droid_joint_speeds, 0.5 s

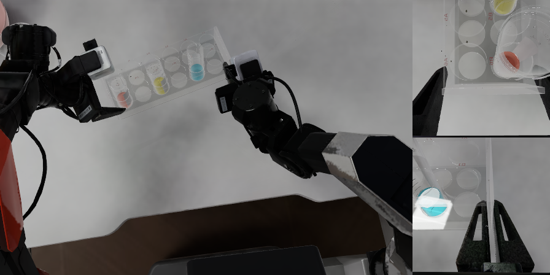R joints 42 113 -52 -36 -25 13, 409 -59 103, 88 22 -42, 24 -97 1, 5. L joints -8 117 -90 40 -41 59, 387 165 113, 17 -68 -71, -97 -24 1, 79. Camera 57 34 937, 25 -4 -97, -14 -99 0

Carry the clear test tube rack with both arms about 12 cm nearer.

[0.32, -0.26, 0.43, -0.09, -0.29, 0.16, 1.00, -0.09, -0.47, 0.74, -0.34, 0.04, -0.11, 0.35]
